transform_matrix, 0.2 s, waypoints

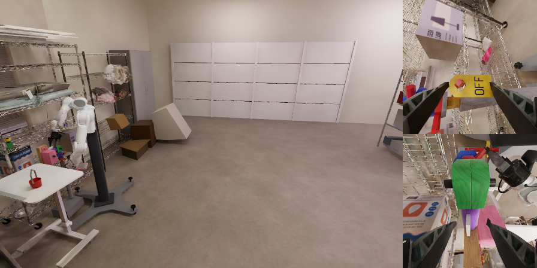R 402 -47 76, 22 49 -85, -86 51 8, 65. L 285 -83 -160, 38 -86 -35, -29 25 -92, 87. Camera -412 2536 1026, -32 -88 -35, -94 35 0
right matrix: -0.469 -0.856 0.217 0.402 -0.707 0.512 0.488 -0.047 -0.529 0.075 -0.845 0.076; gripper: 0.065
left matrix: -0.877 -0.291 0.382 0.285 -0.455 0.247 -0.856 -0.083 0.154 -0.924 -0.349 -0.160; gripper: 0.087

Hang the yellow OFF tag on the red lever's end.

right matrix: -0.469 -0.856 0.217 0.403 -0.707 0.511 0.488 -0.047 -0.529 0.075 -0.845 0.076; gripper: 0.066
left matrix: -0.877 -0.290 0.382 0.284 -0.454 0.250 -0.855 -0.078 0.153 -0.924 -0.351 -0.161; gripper: 0.088
